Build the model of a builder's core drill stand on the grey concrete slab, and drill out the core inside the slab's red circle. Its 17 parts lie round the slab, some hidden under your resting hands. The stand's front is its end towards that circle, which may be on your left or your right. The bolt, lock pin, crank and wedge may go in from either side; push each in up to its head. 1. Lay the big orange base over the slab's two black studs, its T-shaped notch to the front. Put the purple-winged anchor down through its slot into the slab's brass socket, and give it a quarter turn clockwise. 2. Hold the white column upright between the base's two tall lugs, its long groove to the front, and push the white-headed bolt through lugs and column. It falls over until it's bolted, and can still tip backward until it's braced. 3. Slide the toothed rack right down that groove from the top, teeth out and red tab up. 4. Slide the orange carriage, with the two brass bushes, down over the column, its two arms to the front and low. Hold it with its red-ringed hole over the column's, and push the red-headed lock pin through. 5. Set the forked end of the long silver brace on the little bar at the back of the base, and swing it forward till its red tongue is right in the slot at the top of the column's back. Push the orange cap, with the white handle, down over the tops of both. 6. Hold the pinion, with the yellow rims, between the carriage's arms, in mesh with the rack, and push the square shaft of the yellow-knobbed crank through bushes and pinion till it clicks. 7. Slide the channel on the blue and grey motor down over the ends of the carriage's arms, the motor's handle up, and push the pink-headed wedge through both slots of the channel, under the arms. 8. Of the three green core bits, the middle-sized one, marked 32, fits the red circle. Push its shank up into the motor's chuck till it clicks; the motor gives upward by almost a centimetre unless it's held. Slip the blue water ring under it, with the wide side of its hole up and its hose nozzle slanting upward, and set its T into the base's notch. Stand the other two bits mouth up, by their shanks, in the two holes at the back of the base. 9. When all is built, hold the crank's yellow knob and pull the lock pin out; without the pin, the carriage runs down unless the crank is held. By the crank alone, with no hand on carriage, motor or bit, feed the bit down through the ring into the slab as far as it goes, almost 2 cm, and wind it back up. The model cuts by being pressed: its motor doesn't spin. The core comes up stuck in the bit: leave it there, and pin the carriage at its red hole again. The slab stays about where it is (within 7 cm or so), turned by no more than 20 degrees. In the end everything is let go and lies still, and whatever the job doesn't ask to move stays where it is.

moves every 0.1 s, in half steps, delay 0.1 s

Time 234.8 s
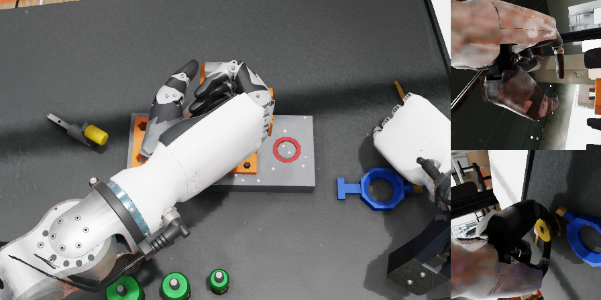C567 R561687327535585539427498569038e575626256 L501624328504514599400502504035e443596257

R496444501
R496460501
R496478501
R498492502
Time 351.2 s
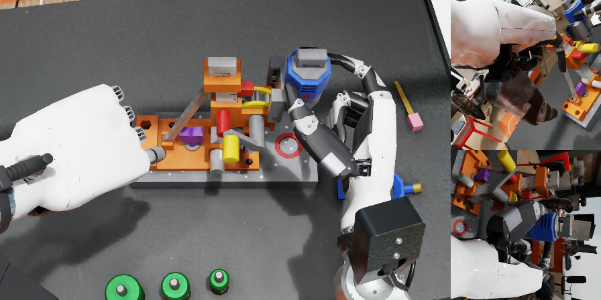C567 R520633329434483573574502568042e556641241 L474637307494595530412509454059e435599242

R500484500
R499486496508500501490
R495488491512500498490
R495488491512500498490
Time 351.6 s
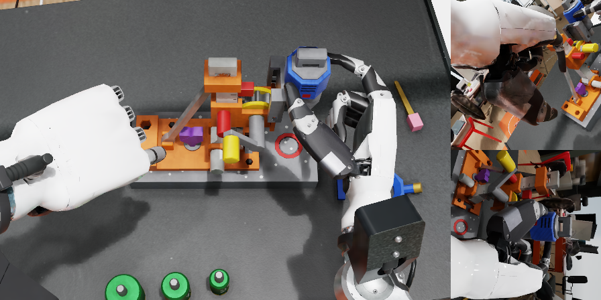C567 R520633328434482573574501567042e556641240 L474637307494595530412509454059e435599242

R497488494508500499490
R498488498
R498488498
R498488498
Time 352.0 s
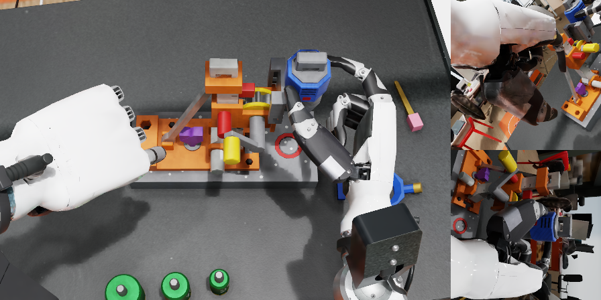C567 R520633328434482573574499567042e556641240 L474637307494595530412509454059e435599242

R496488498
R496488499
R498488500
R498488500
R498490500
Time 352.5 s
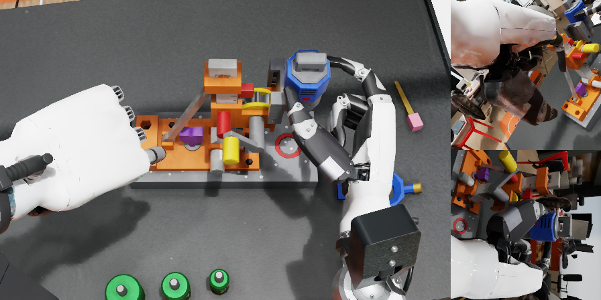C567 R519633328433481572574499567042e556641240 L474637307494595530412509454060e435599242

R498490500
R498490500
R500490500
R500492500
R500492500
R500492500
R500494500
R500494500
R500496500
R500496500
R500496500
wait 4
R500500498502502498490
R501502496
R501504496
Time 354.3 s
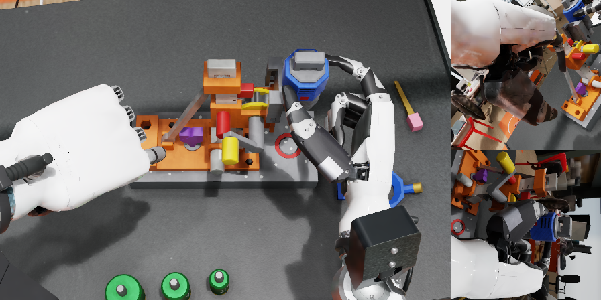C567 R519632327433480572574497568042e556641240 L474637307494595530412509454060e435599242

R500508498
R502510498
R502510498
R502508498
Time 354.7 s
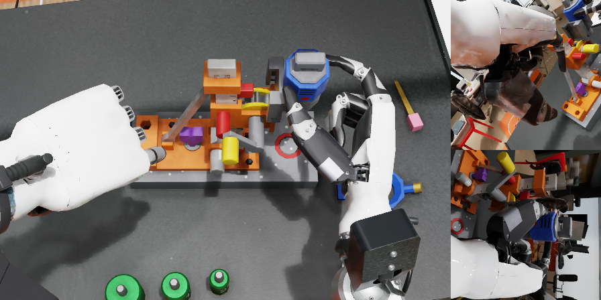C567 R519632327433480572574497567042e556641240 L474637307494595530412509454060e435599242

R502510500
R502510500
R502508502
R500504502
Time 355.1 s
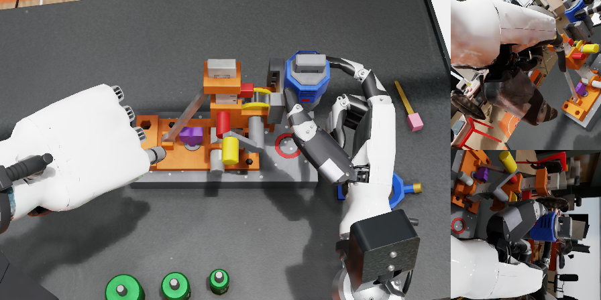C567 R519633327434481572574497567042e556641240 L474637307494595530412509454060e435599242

R500504502
R499502504498500500490
R499502506494500499490
R499504508492500499490
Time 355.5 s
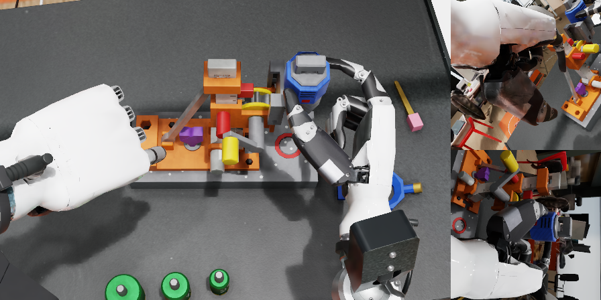C567 R519633327434481572574497567042e556641240 L474637307494595530412509454060e435599242

R499504508490500501490
R501508506490500501490
R501510506490500501490
R499510504494500499490
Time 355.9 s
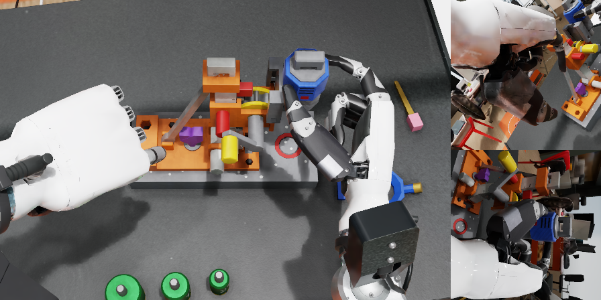C567 R519633328434483573574500567042e556641240 L474637307494595530412509454060e435599242

R500510502
R500510502
R500510502
R500510502
R500510502
R500508502
R500508500
R500508500
R500508500
R500506500
R500506500
R500506500
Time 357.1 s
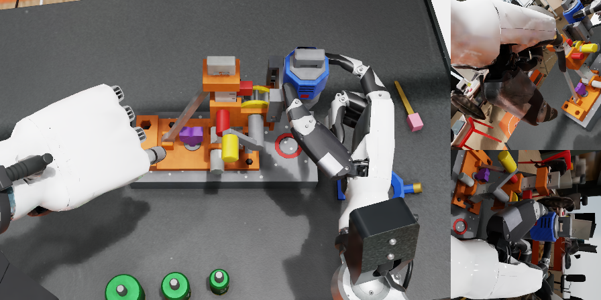C567 R519633329434484573574500567042e556641241 L474637307494595530412509454060e435599242

R500506500
R500506500
R500504500
R500504500
R500504500
hold
R500498500
R500492500
R500488500502500500490
R500484500
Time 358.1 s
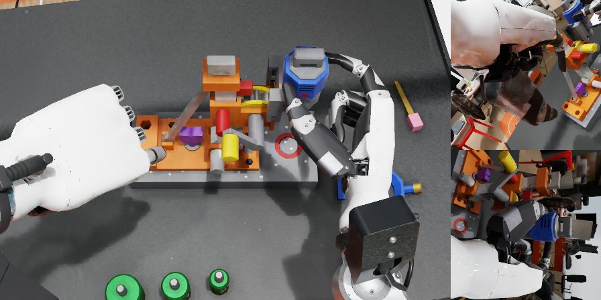C567 R519633329434485573574500567042e556641241 L474637307494595530412509454060e435599242

R502486496508500501490
R505488495510500501490
R505488495510500501490
R502488496508500501490
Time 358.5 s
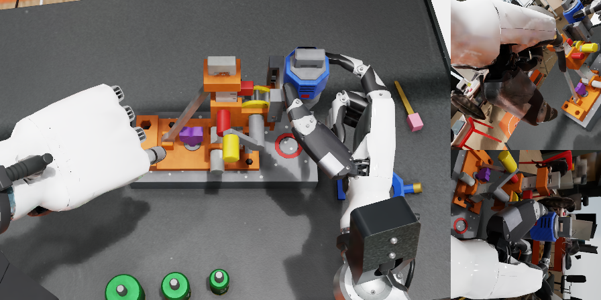C567 R519633328433484573574499568042e556641241 L474637307494595530412509454060e435599242

R502488496
R502488498
R500486498
R500488498
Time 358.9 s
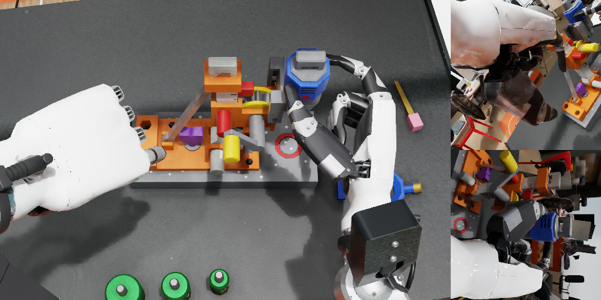C567 R519633328433484573574499568042e557641240 L474637307494595530412509454060e435599242

R500488498
R500488498
R500490500
R500490500
R500490500
R500490500
R500490500
R500492500
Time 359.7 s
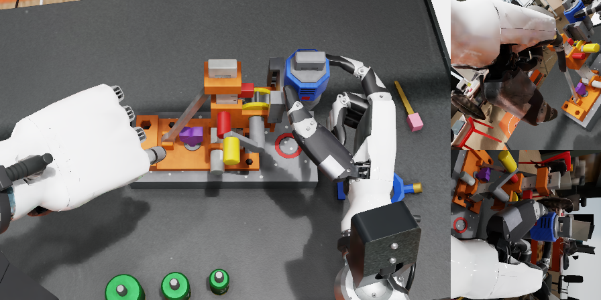C567 R519633328433483572574498568042e557641240 L474637307494595530412509454060e435599242

R500496500
hold
hold
hold
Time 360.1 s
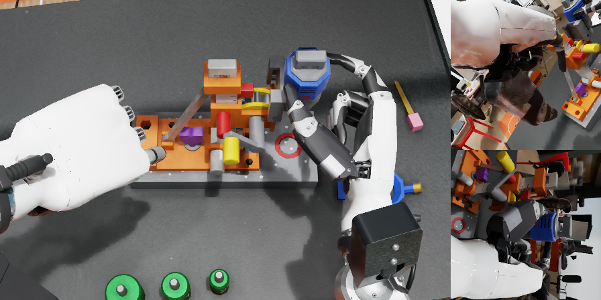C567 R519632328433482572573498568042e557641240 L474637307494595530412509454060e435599242

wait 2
R502502498
R502504496502500498490
R502504496
R501506496
R498506498
